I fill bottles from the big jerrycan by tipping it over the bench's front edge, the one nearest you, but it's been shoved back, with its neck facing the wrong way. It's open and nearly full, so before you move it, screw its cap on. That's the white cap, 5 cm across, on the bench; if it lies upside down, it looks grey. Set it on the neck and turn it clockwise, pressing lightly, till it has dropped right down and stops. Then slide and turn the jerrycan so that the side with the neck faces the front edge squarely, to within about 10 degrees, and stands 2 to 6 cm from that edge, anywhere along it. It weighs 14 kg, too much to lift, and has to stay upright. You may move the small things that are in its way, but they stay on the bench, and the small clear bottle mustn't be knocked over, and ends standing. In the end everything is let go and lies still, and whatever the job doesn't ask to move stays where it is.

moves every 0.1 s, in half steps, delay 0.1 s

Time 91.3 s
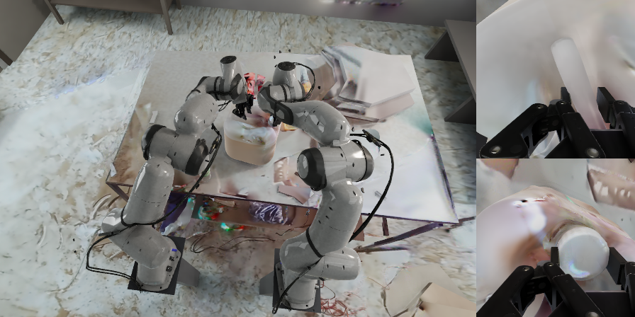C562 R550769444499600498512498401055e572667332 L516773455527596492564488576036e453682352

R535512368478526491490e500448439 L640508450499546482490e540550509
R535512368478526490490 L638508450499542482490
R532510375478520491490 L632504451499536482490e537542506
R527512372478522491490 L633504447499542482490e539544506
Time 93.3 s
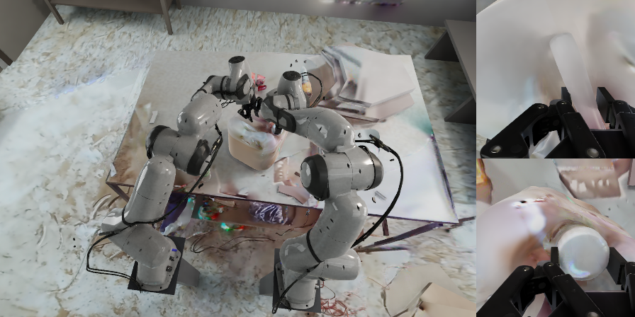C562 R553769431499600498481498402055e571659322 L525773450527595486582485556036e454686354

R510510389481510493490 L547538405482538499490
R508514393481508493490 L545542407482536499490e525516494
R509514395481508493490 L545542407482536499490e527516493
R509514397481506493490 L544542409482534499490
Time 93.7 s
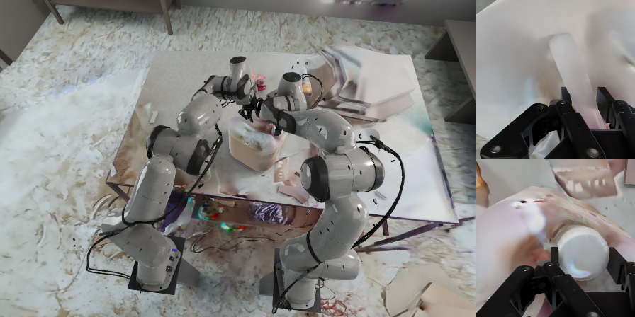C562 R553769430499600498479498402055e571659321 L526773450527595486583484554036e454686354

R508514401481504493490 L542542410482532499490e525516494
R508514401481504493490 L540540412482532499490e527516493
R508514401481504493490 L540540412482530499490
R500500500500500500490 L500500500500500500490
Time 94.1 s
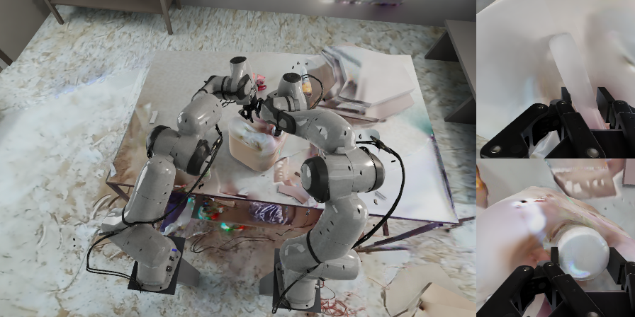C562 R553769429499600498479498402055e571658320 L526773449527595486583484553036e454686354

hold
hold
hold
hold
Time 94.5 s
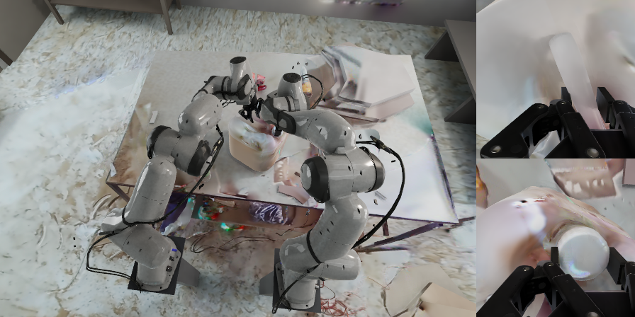C562 R553769429499600498479498402055e571658320 L526773449527595486583484553035e455686354

Le496500503
Le495500505
hold
hold
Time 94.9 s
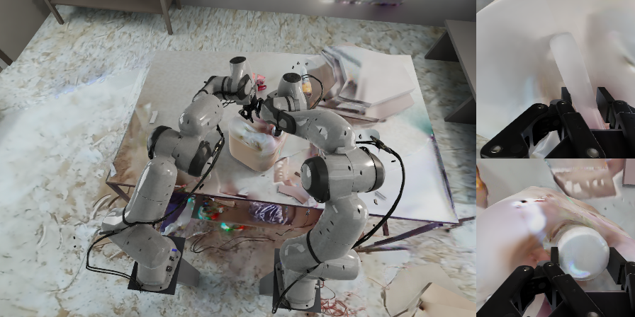C562 R553769429499600498479498402055e571658320 L526773449527595486583484554035e455686354

R494504487 L500506486500506502490
R486512476498500498490 L498512474499508504490
R474520452494508499490 L500518453496518503490
R464524429492514499490 L501524433492526503490
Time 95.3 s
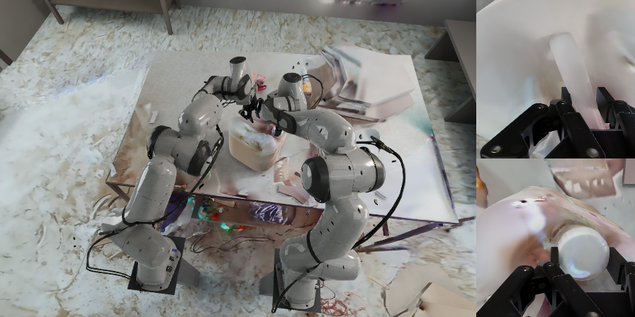C562 R553769429499600498479498402055e571658320 L526773449527595486583484554035e455686354

R448526407488522500490 L503530410489536504490
R432528388486526502490 L504532390484546503490
R429524378486532502490 L501534384484550503490
R426520375486532502490 L498536383484550503490
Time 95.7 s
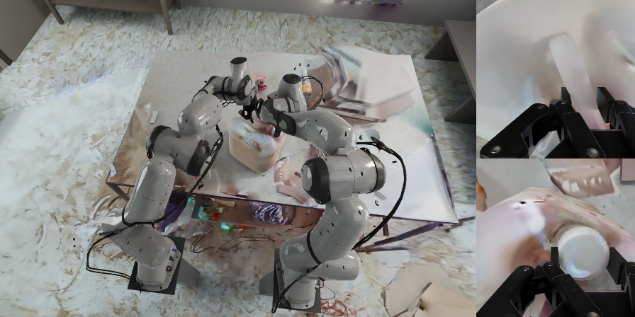C562 R553769427499600499473499404055e571657319 L527773448527595486585483549036e454686353

R424524373486532502490 L494540383484552503490e497474482
R427522378484524503490 L495540385484548503490
R425516381486526502490e474472443 L491544388482544503490
R420516372486530502490 L488546382482550503490e495476485
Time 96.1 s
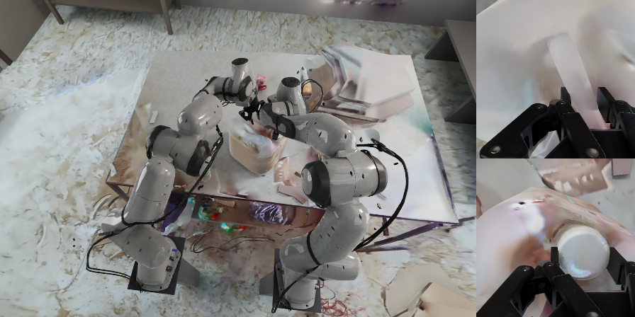C562 R552769424499600499464499407055e570656316 L527773447526595485589483542036e454685353

R422514375484526503490 L489546384483548505490
R421508378484524503490 L483542387483550505490e494476487
R418510374484526503490 L479546388483552505490
R416512374486528502490 L477550388485552505490e490478489
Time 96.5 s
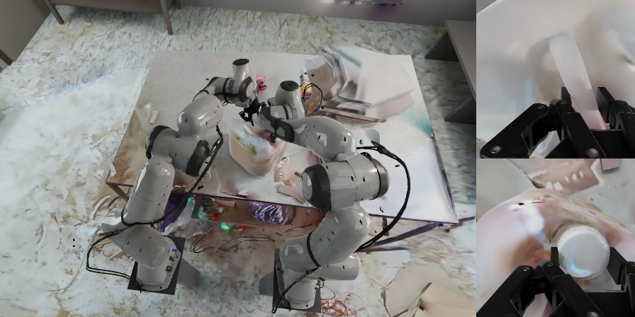C562 R550769420499600499455499411055e569654313 L527773444525595483592482536036e454684352

R417510382487522504490e474474440 L476548393485550505490
R420514384487520504490 L476552393483548505490e488478490
R409510381487522504490 L480552384483552505490e488476490
R403512393489522504490 L482552381481546505490
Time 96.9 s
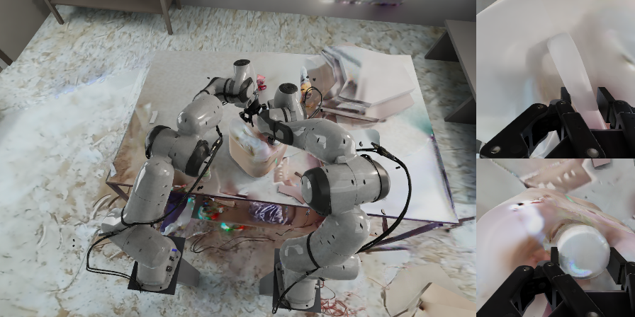C562 R548769416499600499448499415055e568653310 L528773442524595482595481527036e454683352

R399510391490526504490e472478442 L476554384481548505490e487478492
R401508393490524504490 L476552384481548505490e485478492
R396510390491524506490 L472552385483552505490e483478495
R401510395489518506490 L473554389483548505490
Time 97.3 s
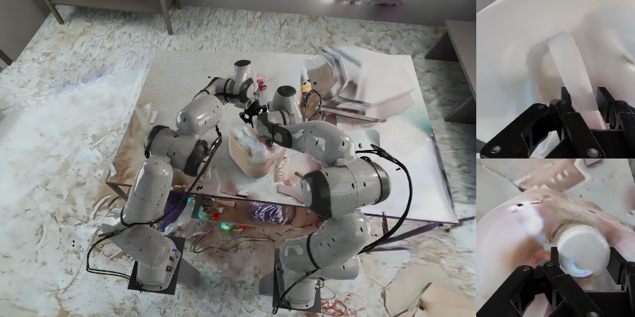C562 R546769413499600500441499419055e568652308 L528773440523595480596481522036e454683352

R402506399491518506490 L467550398483544507490
R402508399491520506490 L461554403485548507490e483482497
R392512390489526504490 L459558399485554507490e479482497
R395514394489522504490 L459560399485552507490
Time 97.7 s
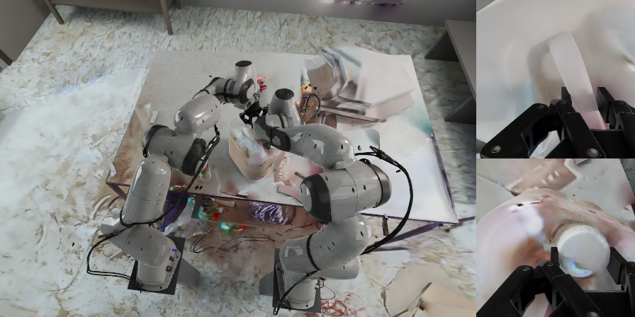C562 R544770410499600500436499423055e567651305 L528773438522595479597481513036e452682352

R398518400491520506490e477486457 L457562404483542507464
R400516401491516506490 L458562406481536509463
R399518404491516506490 L456566408482534511463
R392518413493520507490e476490464 L456560406482534511490
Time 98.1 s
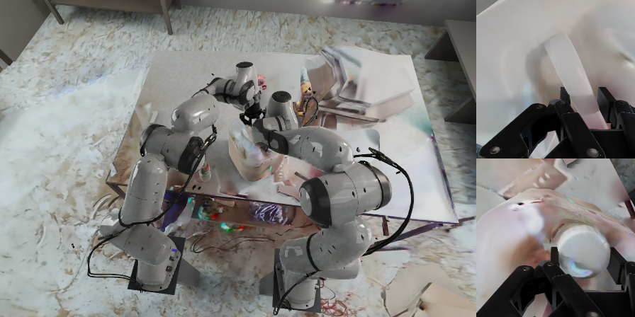C562 R542770407500600499431499427055e566650303 L527773436521595478598479504038e450681353

R378514413495526507490 L456554396479540510490e476486502
R383518418495520509490e476490467 L456558398479538510490e474488504
R383520420495518509490 L457556400479536510490
R383524420495518509490 L454560406482534511490
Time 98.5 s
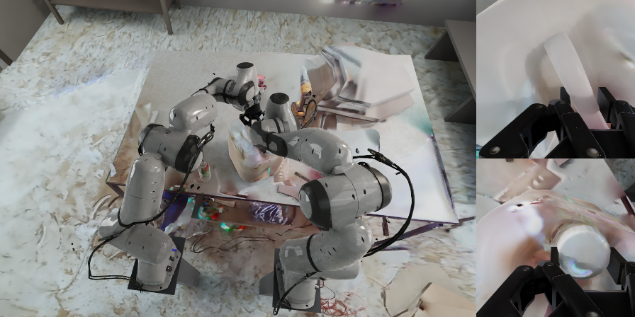C562 R540770404500600499426499433055e566650302 L527773434520595476598479498037e449681353

R384518424495520509490 L447562416484534513490e478492504
R373520418495526509490e475492470 L441558417484540513490e473492507
R375518418495524509490 L442554419484540513490
R375522420495524509490e475494472 L442552421482536513490
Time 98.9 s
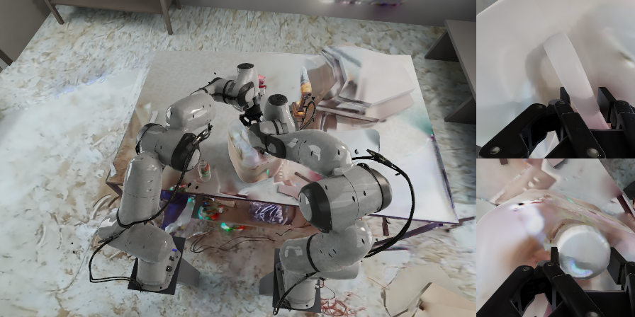C562 R539770403500600499424499435055e565649301 L527774433519595476597479494038e447680354

R377522421495522509490 L442550421482534513490
R373520420497522509490e475494472 L437548425482534515490
R375520422497522509490 L437552425482534515490e471498511
R378516423495516509490 L437548429482530515490e468500514
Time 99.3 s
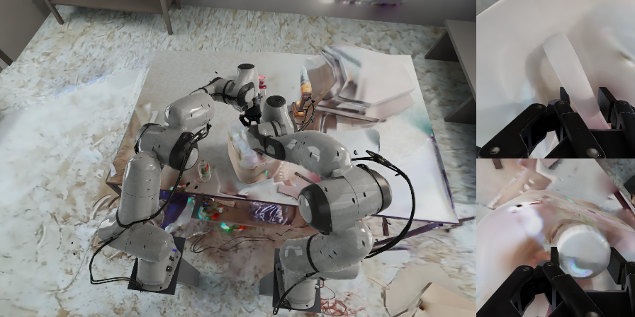C562 R536770401500600499419500441055e565649300 L526774432517595475597479488038e445680354

R377514430495516509490 L434544436484530513490e464500514
R368508429498522511490e478494475 L430546435484534513490
R371508431498520511490 L432544434484534513490
R375502434498518511490e477494473 L433542440484530515490
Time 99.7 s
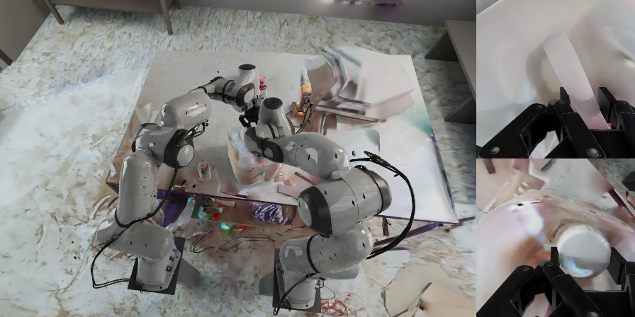C562 R534770399500600499417500444055e564648298 L526774430516595474596479483038e442681356

R367498431498524511490 L427540437484536515490e469498509
R363500436498522511490 L425542440486536514490e466500512
R365498444500524510490 L424544446488534514490
R366500450502524510490 L423548450488534514490e464504514
